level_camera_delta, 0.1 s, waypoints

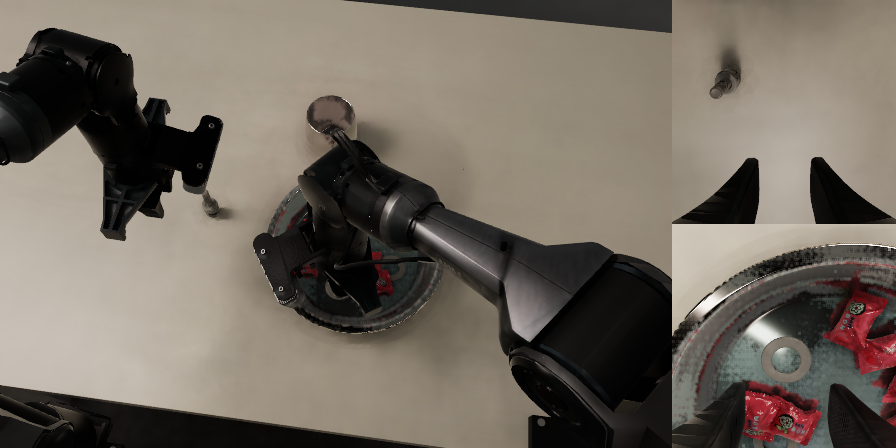R 4 680 253, 0 100 0, -42 0 91, 44. L -207 609 317, 0 100 -1, -17 -1 -99, 27. Camera 741, 0 91 42, 100 0 0

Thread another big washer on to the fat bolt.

R499515500501499499499 L501500501501501501499
